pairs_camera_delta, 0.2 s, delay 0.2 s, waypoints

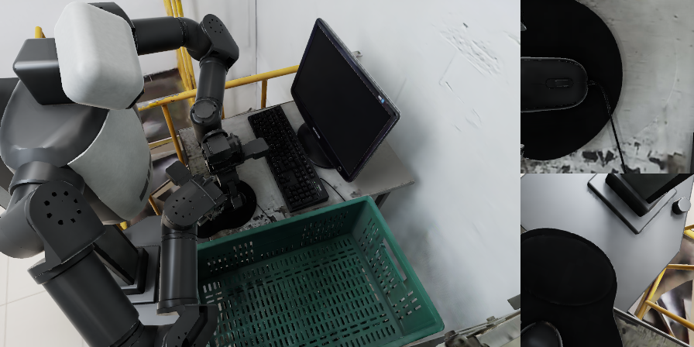R -178 142 1025, -21 36 91, 67 -62 41, 92. L -92 70 1074, 5 53 84, 41 76 -51, 92. Camera 999, 0 -55 -84

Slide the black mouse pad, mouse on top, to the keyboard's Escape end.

R: position x=-5 y=+8 z=+31 rotation rx=-0.1 ry=-0.2 rz=+0.2 grip=-11 | L: position x=-4 y=+19 z=+33 rotation rx=+0.5 ry=-1.8 rz=-1.8 grip=-14
